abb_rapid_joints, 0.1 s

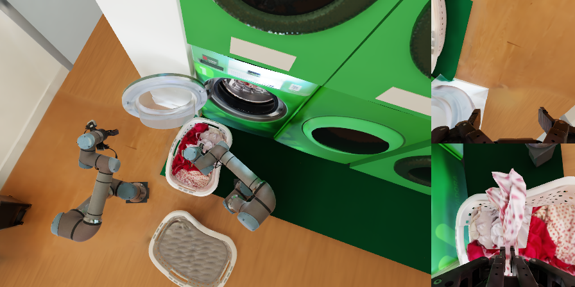R joints 133 -104 114 -105 -105 -18, 253 -96 459, 24 -14 -96, -84 46 -28, 9. L joints 73 -126 112 -103 -82 -16, 375 480 614, 47 0 -88, -2 100 -1, 87. Camera -100 -190 2087, 24 -1 -97, -3 -100 0
T_ROB_R: MoveAbsJ [133.2,-103.8,114.3,-104.9,-105.4,-18.1], vmax, fine, tool0;
T_ROB_R: g_MoveTo 8.9;
T_ROB_L: MoveAbsJ [72.6,-125.8,112.4,-103.1,-81.8,-15.9], vmax, fine, tool0;
T_ROB_L: g_MoveTo 87.4;

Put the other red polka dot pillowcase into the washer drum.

T_ROB_R: MoveAbsJ [129.7,-108.5,108.2,-98.8,-108.3,-27.7], vmax, fine, tool0;
T_ROB_R: g_MoveTo 0.4;
